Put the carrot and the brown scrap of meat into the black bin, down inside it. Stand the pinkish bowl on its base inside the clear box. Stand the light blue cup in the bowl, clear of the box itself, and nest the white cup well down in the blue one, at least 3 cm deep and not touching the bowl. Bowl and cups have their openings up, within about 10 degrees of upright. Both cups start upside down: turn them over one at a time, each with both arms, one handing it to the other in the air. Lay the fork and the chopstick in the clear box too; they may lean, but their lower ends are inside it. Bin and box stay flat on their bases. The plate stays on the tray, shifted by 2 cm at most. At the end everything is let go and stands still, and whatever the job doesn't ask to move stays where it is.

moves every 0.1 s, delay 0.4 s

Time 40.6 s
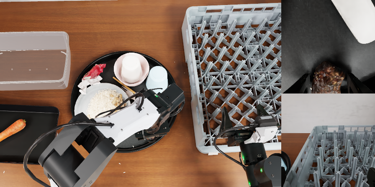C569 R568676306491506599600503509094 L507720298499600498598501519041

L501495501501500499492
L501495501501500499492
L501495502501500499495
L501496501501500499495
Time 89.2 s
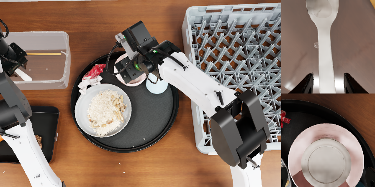C569 R493699349472587539580499560089 L394718351501600499565501576035

R497507503
R497508503
R498506502
R499503501
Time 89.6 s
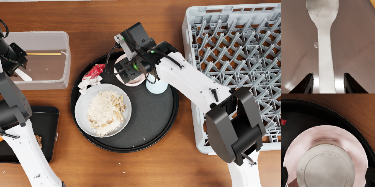C569 R492702351472588539580499560089 L394718351501600499565501576035

hold
hold
hold
hold
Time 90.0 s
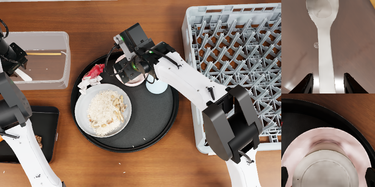C569 R492705352472588539580499560089 L394718351501600499565501576035

hold
R500501500500500500495
R500501500500500500495
R500501500500500500492
R500501499500500500492
R500501499500500500492
R501502499500500500492
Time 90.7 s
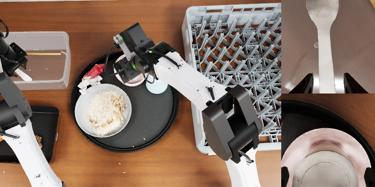C569 R491704352472588539580499560086 L394718351501600499565501576035

R501502498500500500492
R502502498499500500492
R503503497499500499492
R503503496499500499492
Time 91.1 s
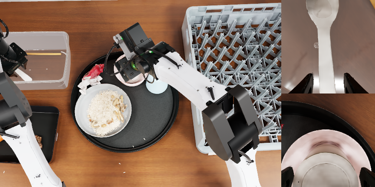C569 R491704352471587540580499560075 L394718351501600499565501576035

R503503497499500499492
R503504497499500499492
R503503497499500499495
R503503497499500499495
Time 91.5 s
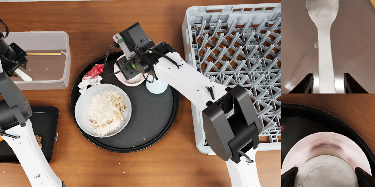C569 R491704352471587540580499560063 L394718351501600499565501576035

R503504497499500499506
R503504497
R503488496
R503473496500500500500
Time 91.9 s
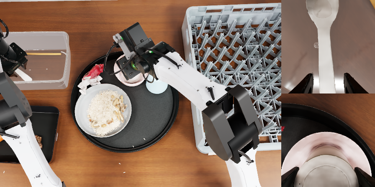C569 R491704352471587540580499560062 L394718351501600499565501576035

R502470497
R500459500503500502500 L499488501
R501449499503500502500 L499477502
R501441500502500502500 L496454504507503502500
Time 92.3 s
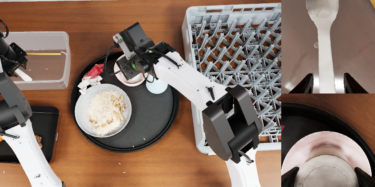C569 R491703352472588539580499560062 L394718351501600499565501576035

R500437501502500502500 L493437507514507504500
R502429492503499503500 L496421507519510505500
R502451492503499502500 L496429505517507504500
R505450482503497502500 L497425505518508505500
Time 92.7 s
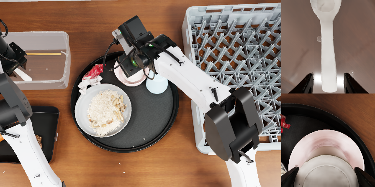C569 R492698351473589537580499560062 L395716350502600496565502576035

R509460470502495502500 L511445502514508503500
R513464461504493503500 L523455500513509502500
R516472454503492503500 L533458498512509501500
R515483462502493501500 L530462499510508501500
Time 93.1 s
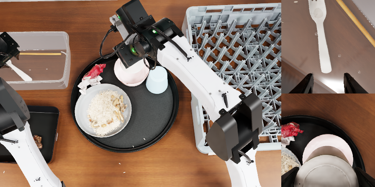C569 R492682350473589537580500560062 L394699352499600509571494570035

R514493462501493500500 L535470498509507501500
R516498459501493500500 L537478496508506500500
R518498452500493500500 L542482492507506499500
R514492463501494502500 L533480495507504500500
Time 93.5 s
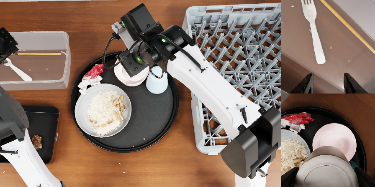C569 R494674340469588536576500565062 L399690351499598519576488564035

R514490464502494502500 L535479494507503500500
R516495461501494502500 L537480494508503500500
R518499453500493501500 L544481492508505499500
R512496466501495501500 L531480495507503499500
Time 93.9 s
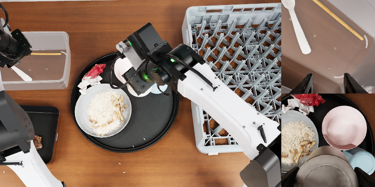C569 R497676328467588533571499571062 L411689350501597523580485557035

R512496467501495501500 L531481495507503499500
R515499463501495501500 L534483495507503500500
R518501455500493500500 L544484492507505499500
R514497467501495501500 L533482495507503500500
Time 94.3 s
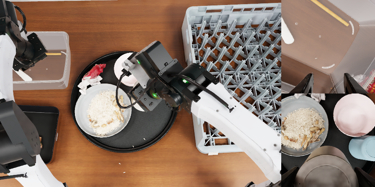C569 R501676316464588531566500575062 L423688347503596527584482552035

R514498467501495501500 L530482494507502500500
R517503462500495500500 L532484494507502499500
R519505455500493500500 L540485492507504499500
R516502466500496500500 L530484494507503500500
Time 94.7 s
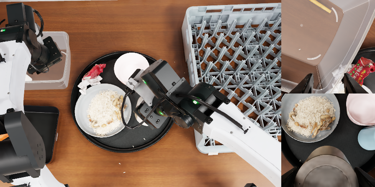C569 R503676307463588530562500579062 L432688346506595530586480547035

R517504466500496500500 L529485494507502500500
R519508462499495499500 L531488494506501500500
R522511455499495498500 L539490492506502500500
R519507467 L528489494505500500500
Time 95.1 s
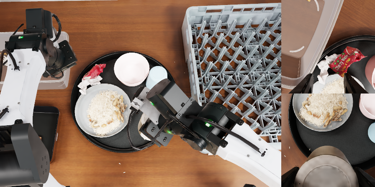C569 R506675294459587528555499584062 L445688343509594533589477540035

R518518473499499499500 L526491495505498501500
R518529477499500498500 L528494496505496501500
R518537473499500498500 L536498494504497501500
R514525482 L524495495503496501500
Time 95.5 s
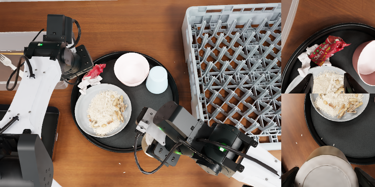C569 R508676282456586524547500588062 L457688341513593536590475534035

R512529492500503499500 L517499500504495501500
R509534499501504500500 L515504504504495501500
R512541498500504498500 L517510503503496502500
R513535498500504498500 L514511502501497502500
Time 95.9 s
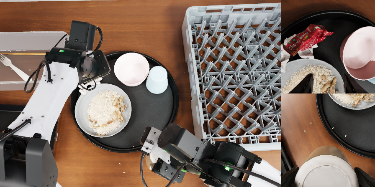C569 R511684273455587520542500591062 L469691339513592536591474532035

R511528499500504498500 L507514503500496502500
R510524499500504498500 L502514505500496502500
R510523499500503498500 L501512505500497502500
R510523499499503498500 L500510504
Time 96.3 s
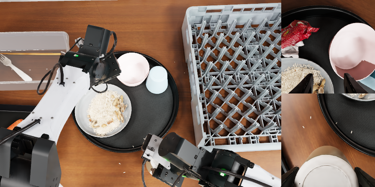C569 R511694272455587521542500591062 L476693340513591539590473533035

R510519499499503497500 L500506504
R510517499499503497500 L500502502
R509516499500503498500 L499500501
R510518499500503498500
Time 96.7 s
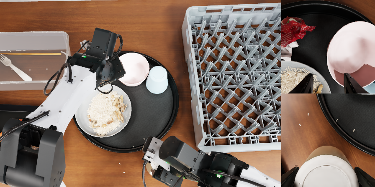C569 R511699272454586522542500591062 L478698341512591539590473534035

R511519499499503497500 L499498501
R511517499499503497500 L499498501
R510513499499503497500 L499498501
R510510499500503498500 L499498501
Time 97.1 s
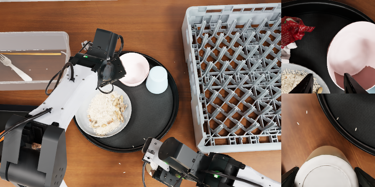C569 R511702272454586522542500591062 L478700342512592538590474535035

R509509499500503498500 L499498501
R509508499500503498500 L499498501
R509508499500503498532 L499498501
R509508500500503498532 L499498501
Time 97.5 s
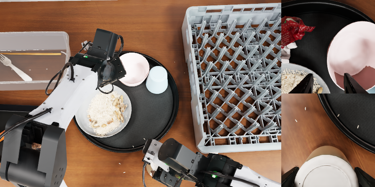C569 R512704272454586521542500591062 L478700342512592538590474535035

R509508500500503498517 L500498501
R510508500499503498500
R510508499499503498500
R510508499499503498500
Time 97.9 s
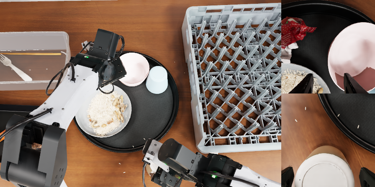C569 R512705272454586521542500591084 L477700342510592539590475536035

R510508499500503498500 L501498501
R510508499499503498500
R510508499499503498500
R510508500500503498500
R510508499499503498500
R510508499499503498500
R510508499499503498500
R510508499499503498500
R510508499499503498500
R508506500500503498500
R506503501500503499500
R504501502
R503500501
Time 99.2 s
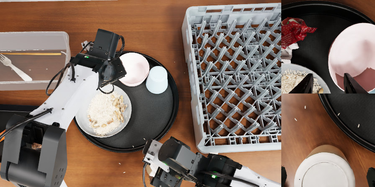C569 R512705272455587521542500591093 L477700342510592539590475536035

R503500502
R503500502
R503500501
R503500501
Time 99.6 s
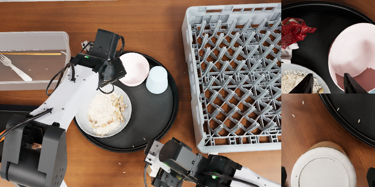C569 R513707271456587521543500590093 L477700342510592539590475536035

R503500501
R503500502
R503500502
R503500501
R503500501
R503500501
R503500501
R503500501
R503500502 L501507503
R503500502 L502515507
R503501501 L501515505
R502501501 L500522502
R503501501 L500521502
R502501501 L500522502
R502501501 L499520499497500501500
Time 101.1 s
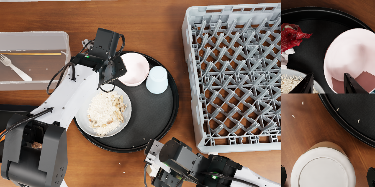C569 R513706271456587521544500590093 L478699344511590542590473535035

R502501501 L499518498497500501500
R503501501 L499518498
R502500501 L498520498497500501500
R502501500 L498521498496500501500
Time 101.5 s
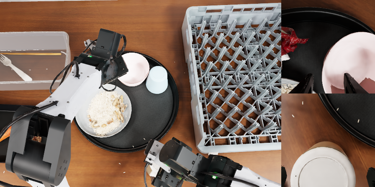C569 R513706271456587521544500590093 L479704347511590542590473535035

R502501501 L498521497496500501500
R503501501 L498519496496500501500
R503501501 L498514496
R502501501 L498512495
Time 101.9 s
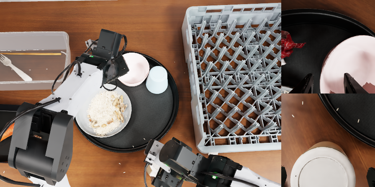C569 R513706271456587521544500590093 L479706348511590543590472535035

R502500501 L498511495
R502500501 L497511495
R502500501 L497512495
R502500501 L498511495
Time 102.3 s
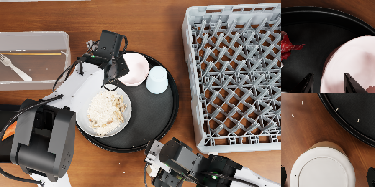C569 R513706271456587521544500590093 L479708348511590542590473535035

R502500501 L498511495
L497512495
L498511495
L497511495
L498511495
L498512495
L498511495
L498511495
L498511495
L497511495
L497511495
L498510496
L498510496
L498510496
L498509496
L498508496
L498508496
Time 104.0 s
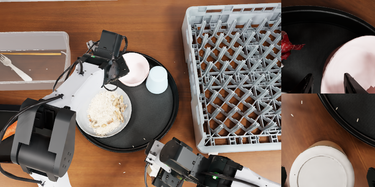C569 R514706271456587522544500590093 L479708348511590541590473535035

L498507496
L498506496
L498505496
L498505497
L498504497
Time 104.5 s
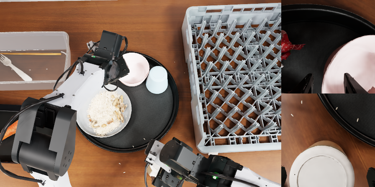C569 R514706271456587522544500590093 L479709348510591541590474535035

L498504497
L498504497
L498504497
L497508494
L496512491
L496511490497500501494
L497505493498500501494
L498501497499500500488
L498502497499500500488
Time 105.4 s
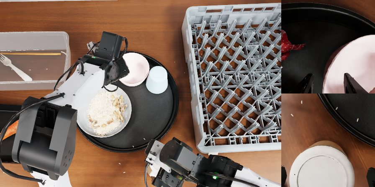C569 R514706271456587522544500590093 L479711348510591541590474536035

L498501497499500500488
L498501496499500501489
L498501497499500501491
L498501497499500501493
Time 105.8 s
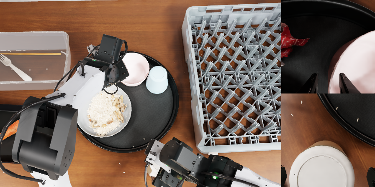C569 R514706271456587522544500590093 L479712347510591540590474536022

L498501497499500500495
L498501497499500500495
L498502497499500500495
L498501497499500501495
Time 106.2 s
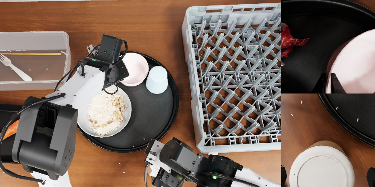C569 R514706271456587522544500590093 L479712347510591540590474536006

L498501497499500501504
L498501497
L497487501500500500500
L496473506502501499500
L498468509504501499500
L499459511506502498500
L499450512507501497500
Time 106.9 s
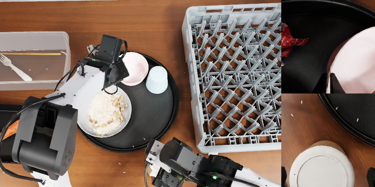C569 R514706271456587522544500590093 L479712347510591540590474536005

L496438514508500497500
L493431515509500496500
L492435514509500497500
R502483499501500503500 L479436513508503497500
